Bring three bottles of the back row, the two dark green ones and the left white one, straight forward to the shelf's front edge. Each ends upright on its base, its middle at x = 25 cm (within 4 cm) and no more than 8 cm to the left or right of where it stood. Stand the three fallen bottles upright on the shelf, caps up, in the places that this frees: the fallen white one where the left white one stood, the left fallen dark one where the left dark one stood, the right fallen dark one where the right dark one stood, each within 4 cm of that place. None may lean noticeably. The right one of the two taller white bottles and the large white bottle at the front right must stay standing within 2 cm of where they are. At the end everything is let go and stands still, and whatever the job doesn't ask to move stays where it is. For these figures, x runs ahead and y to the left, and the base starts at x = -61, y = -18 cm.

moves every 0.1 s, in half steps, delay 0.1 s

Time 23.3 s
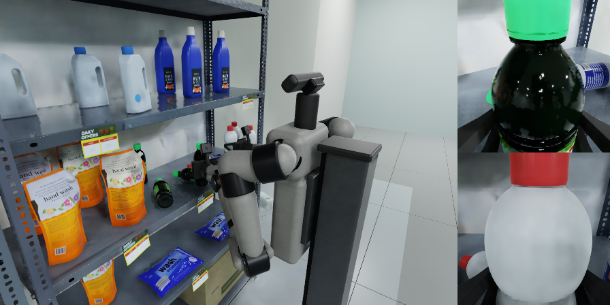C520 R499601563417498555555500583062e602623480 L469606515461508592592500539060e518628395

R500494500 L500494500
R500496500 L500496500
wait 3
R500508503 L501508502
R500516503 L500516503
R501524504 L501526502
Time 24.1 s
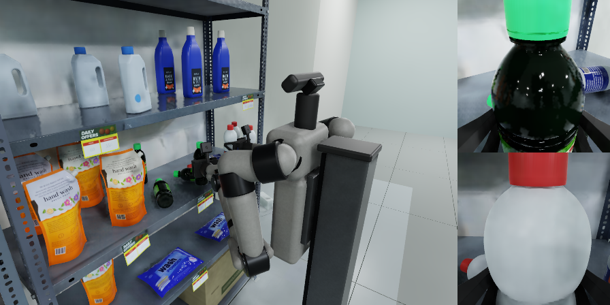C520 R499600563417496555555500583062e601623481 L469605515461506592592501539060e518628395

R501524504 L501528502
R501524502 L501524502
R499526498e514492504 L500522500
R502526499e515490506 L500524500
R503526500 L500524500
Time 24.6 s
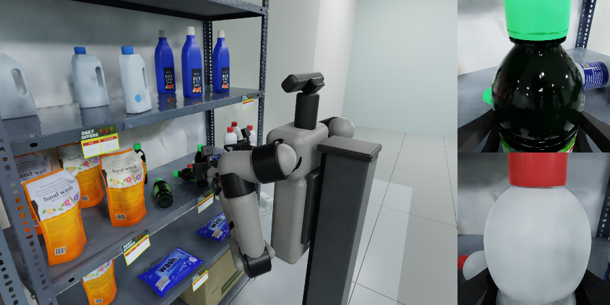C520 R499603564417495555555500583062e602623481 L470609515462506592592500538060e519629395

R503518500 L500518500
R500514500 L499512498
R501510502 L499508498
R501510502 L499508498
R501508502 L500506500
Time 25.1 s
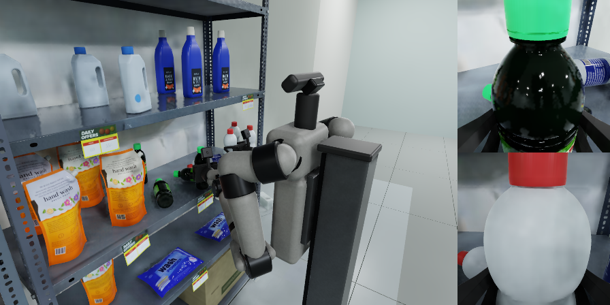C520 R499605564417496555555500583062e603622481 L470611515461507592592500539060e519629394

R503508500 L500504500
R503508500
R501508502
R501506502
R500506500
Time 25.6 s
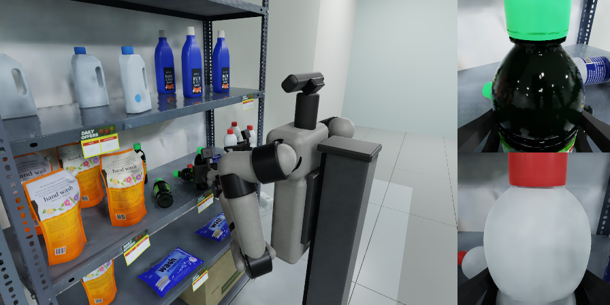C520 R499605564417496555555500583062e603622481 L470612515461507592592500539060e520629394

R502506499
R500506500
R500504500
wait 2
R500502500499500498529 L500500500500500500530
R500502500499500498529 L500500500500502500530
R500502500500500500525 L500500500499502498527
R500498500500500500507 L500504500499500498508
hold
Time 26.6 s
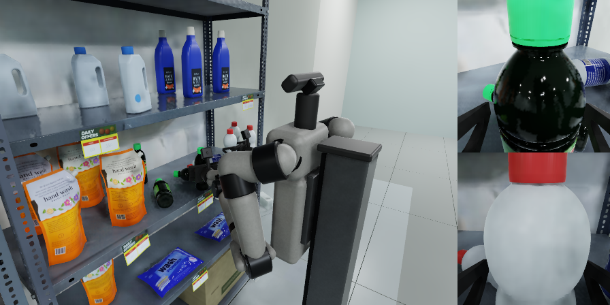C520 R499605564417496555555500583088e603622481 L470611515461506592592500539089e520629394

L502504499
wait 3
R516498497503504503500 L508498494
R530500496504508505500 L512496487503500500500
R544502487506516508500 L519498473505498503500
R549504480511522509500 L527500464507498505500
R526504457516522510500 L518508456507496505500
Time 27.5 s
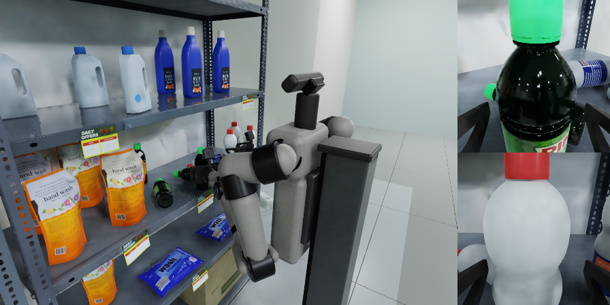C520 R505605563421491561561498579089e605623476 L472610512461503592592500539089e522629391

R498508436519522507500 L507512452506494508500
R490502451512514505500 L500512466502494506500
R485492463511510501500e470516455 L494510471502494506500e530496480
R471486456516510500500e459520451 L486504468505492506500e531496481
R466486450510508502500 L490508469504494505500
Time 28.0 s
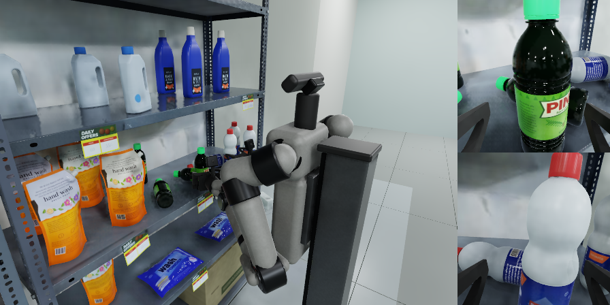C520 R503607551430480569571488569089e604626466 L473613503457497590590503543089e527628382

R464482476507508496500 L485504473502494506500
R448472488508506491500e444512492 L476502471504490507500
R436462489506504492500e430514491 L476502471504490507500
R438464508499502490500 L472502476501490504500
R438468523497498484500 L466498482500490503500e515500508
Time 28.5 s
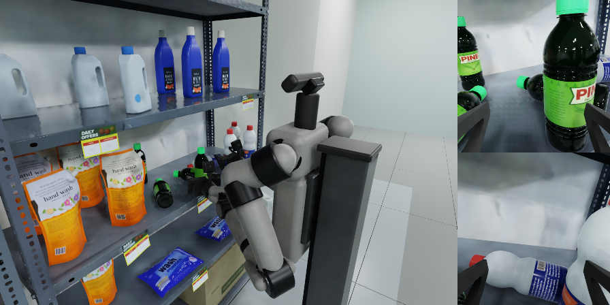C520 R490604543431482570573480566089e592629463 L468614497451492587587506549089e530628379

R435460529497498481500e424500530 L463492484500490503500e514502514
R456468513498498491500e438502500 L479494491500494503500
R453478513495496491500 L476488499500494503500
R443490519490492479500 L466484503498492501500
R436480517492490481500 L460482502498490501500
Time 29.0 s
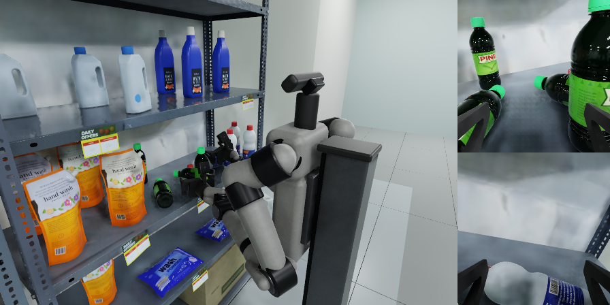C520 R477601548428497569567471569089e579629470 L461613494446492583583508555089e532628381

R435472513493488482500 L460482508497492500500
R428496511487486475500 L453484513496490498500e491506545
R428502508484484472500 L449478517497492500500e487504550
R433494504484482474500 L450478518499494498500
R439500499484482474500 L450484518496494498500
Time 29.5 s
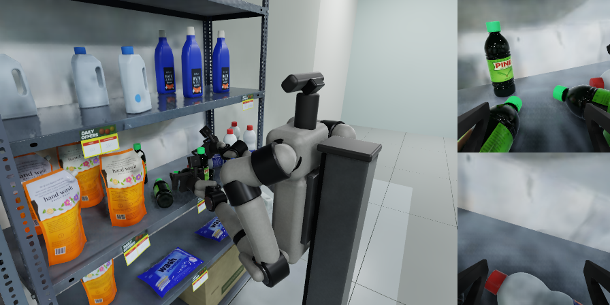C520 R462602552423522559551466579089e566623485 L450609497440494579579509561089e528630390

R441504495482482476500 L451486520496496495500
R444506490481482474500 L450488518
R450504490481482474500 L450490518498500494500
R453504485479482476500 L450494518496500493500
R457506484481484474500 L450492518
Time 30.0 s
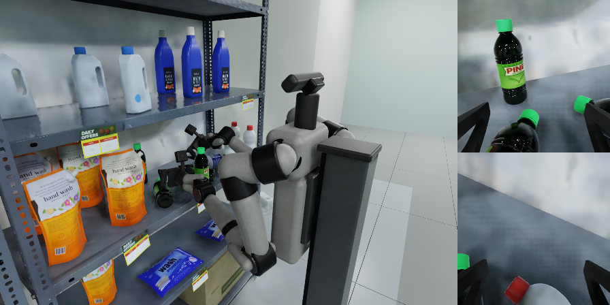C520 R449607551424551542531471591089e555611498 L437608501437499578577508563089e521630399

R462508480480486473500 L449492520498502494500
R465506477478486474500 L450496521496504493500
R471504475479486476500 L449492520498504494500
R476506471478488474500 L450496518498504494500
R481508469481490474500 L454500520498504494500
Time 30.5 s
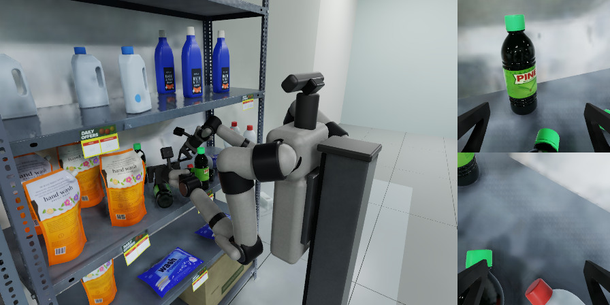C520 R443613547437575522515484598089e545595507 L424607505439504579579506561089e513628407

R486504470485492479500 L461498519499504496500
R487502472486492483500 L469496516500504494500
R490498482491496492500 L484496509
R496496485495498494500 L486498509
R497502481492498491500 L486502512
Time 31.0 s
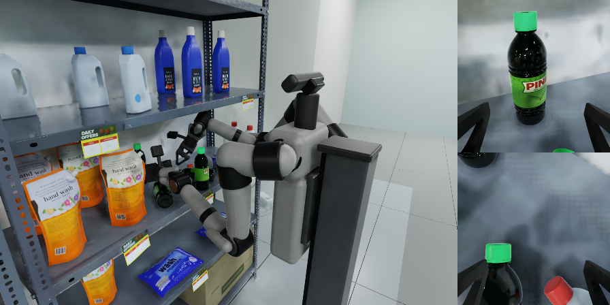C520 R442616543450586510509493599089e539583510 L416608508440506580580504560089e507625412

R496502480492496491500 L482500510499502498500
R495498481494496492500 L486492509
R496498483494496492500 L486492509500502497500
R496500483494498492500 L488498510
R496500483495498494500 L485498507
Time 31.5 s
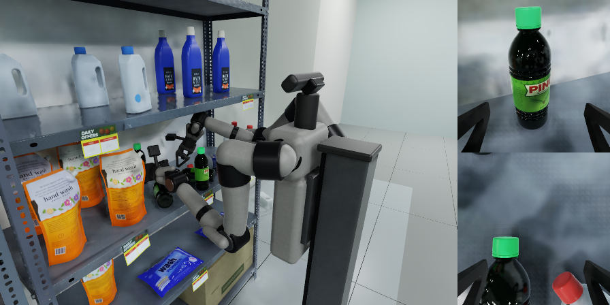C520 R442618541457590505507498600089e536578510 L413608510441508580581503559089e504624414

R494498484495498497500 L491498505
R494494487e498482504 L497496503
R495494491e501484504 L500494503
R496492498 L500496503
R500494506 L500496503
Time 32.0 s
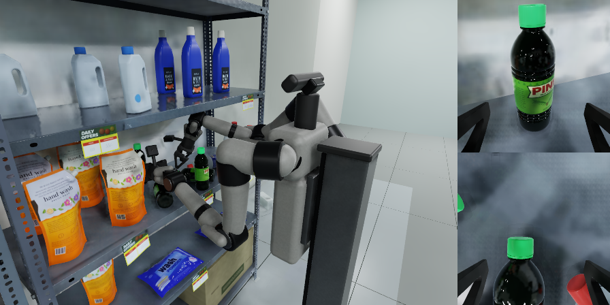C520 R442618537459591501506502600089e535575510 L411609511441509580581503559089e503623415

R501496504 L500496500
hold
hold
hold
hold
hold
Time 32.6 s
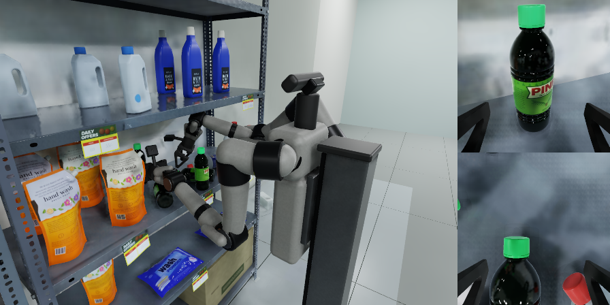C520 R442618538459591502506501600089e535575510 L411609511442509581581503558089e502623416

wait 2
R511514488495498488495 L483502514497502497500
R521528475491498476495 L465504527496504495500
R531536466487500472500 L455500540495506494500
R530530464488500473500 L461494546496506495500
R518518472490500482500 L474490535
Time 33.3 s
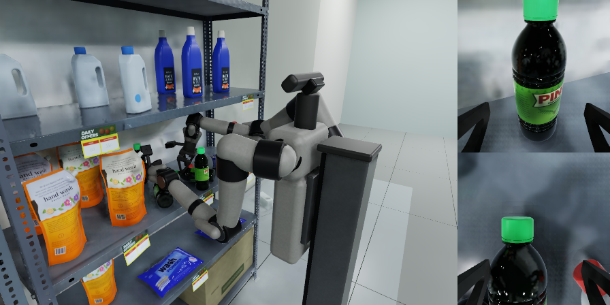C520 R448625535474597498507504600084e533570509 L404611516444514582583501556089e497619420

R514514483494500487500 L480492530499502498500
R516516484495500488500 L481500527497502497500
R517518486497500490500 L481502527
R512514487498500491500e493480495 L485492523497502500500
R505508488498500494500e492476494 L490492516
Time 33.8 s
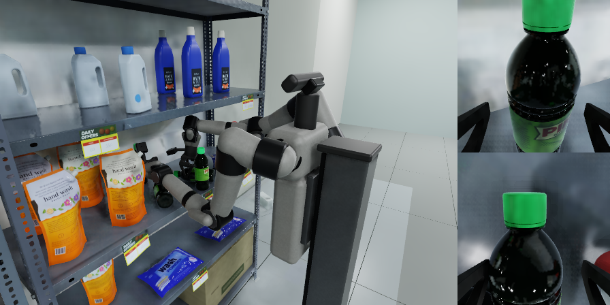C520 R453630532486599494508507599084e530566507 L399612523447517583584500554089e492613426

R502500496500498497500 L491496511
R498498491502498499500 L492502512
R504504492500498497500 L492502512
R505506490499500496500e495486494 L490498513497500500500
R505508490e492482494 L490496513
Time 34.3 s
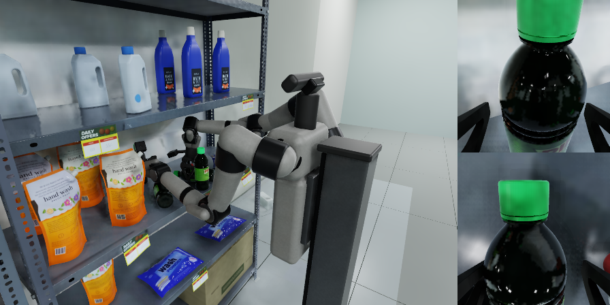C520 R455632532490599494509507599084e529563506 L397612526447518583584499554089e489610429

L495494510
R495492497 L500494506
R497494497
R498498494
R499498496
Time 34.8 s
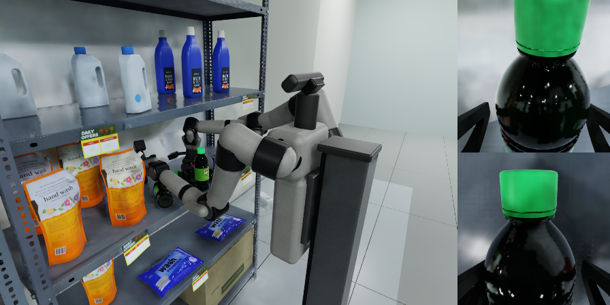C520 R456633531491599494509507599084e529561506 L397611528447518583584499554089e488608430

R498498494
R499498496
hold
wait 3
R500498500500500497460e495492494 L500498500500500500460
R500498500500500497460e495492494 L500498500500500500460
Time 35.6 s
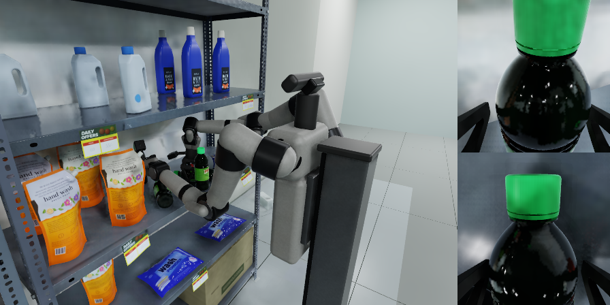C520 R455633531491599494508507599077e529561506 L397612528447518583584500554082e488608430

R499498498500500500460 L500498500500500500460
R497496500500500500460 L499500498500500500460
R497496500500498500460 L499500498500500500460
R501496502500500500460 L499500498500500500460
R500496500
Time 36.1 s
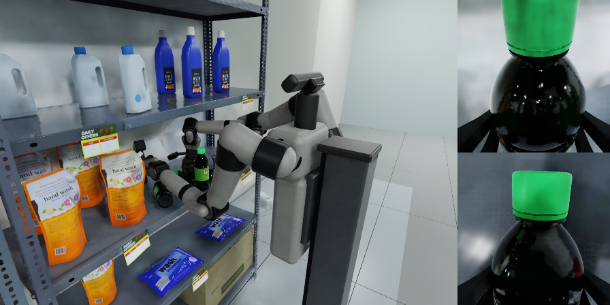C520 R456633531491599493509507599062e528561505 L397612528447518583584500554061e488608430

hold
R500498503
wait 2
R503498503
hold
R495484504498500504490 L502486499
R491470508498502507490 L504474499
R479450515499504517490 L514460498500498500490
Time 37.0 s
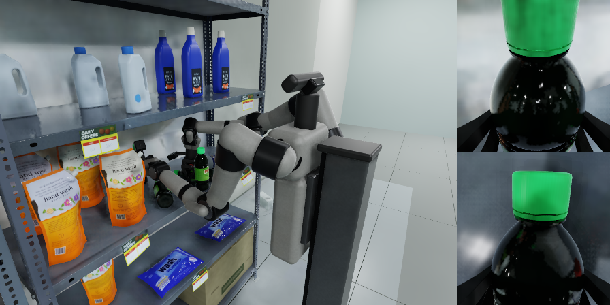C520 R455633531491599493509507599062e529562506 L397611528447519583584500554061e489608430

R465436514499504524490 L526446499
R453440519499504533490e522496523 L538434499
R453456519496504535490e524506522 L548424498504502505490
R451458520498506538490 L548424488505504506490
R447452518499506540490 L545430483504506505490
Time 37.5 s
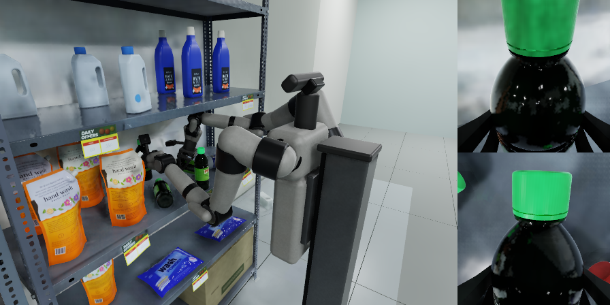C520 R445621535466594492510513599062e534564511 L404604525447521582584499554061e491611428

R450450500495504541490 L542438472503510503490
R454446495494504539490 L541440465504514505490
R457440502497506539490e523532509 L546442461505518503490
R460440508499506540490 L550450460504520502490
R464440510501504541490 L556458464503524503490
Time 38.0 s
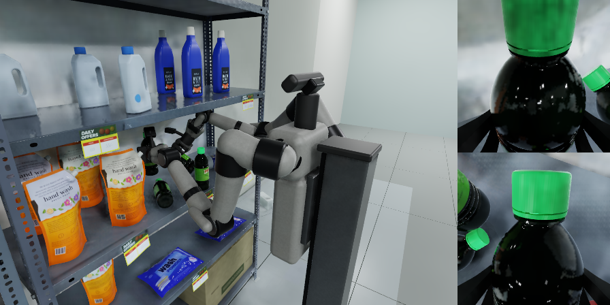C520 R434610537436577492510518598062e540574514 L415594517456521587589499545061e492616419

R465442511502504543490 L557462465504524505490
R465452511504504541490 L565468474503526503490
R466458513505502540490 L570474480503528503490
R466464516508502540490 L570478483503530503490
R467464517511502541490 L567482483504530502490
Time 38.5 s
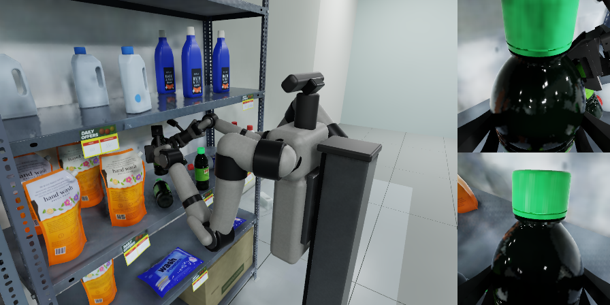C520 R425600540414551497507518598062e545584513 L429591510476520595597499525061e492619408

R468468514511502541490 L565490481503532503490
R468470511511500541490 L567494483503534503490e490496445
R467474510511500541490 L564500483504536505490e489494444
R465478508512500539490 L564506483504536505490
R467486504513500537490 L561516482503534503490
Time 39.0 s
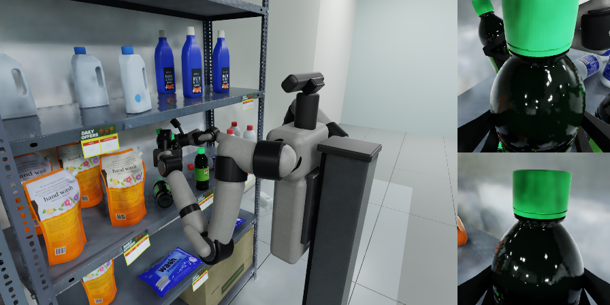C520 R418598546402520504506509599062e546592510 L444595505503521598600499497061e492620396

R473490502511500532490 L557514486504530502490
R476486497508500528490 L545510491504522502490
R482488494505500519490 L533510496504516502490
R485486492504498515490 L527510501504512502490e493490477
R486484493503498513490 L523506502504510502490e493490480
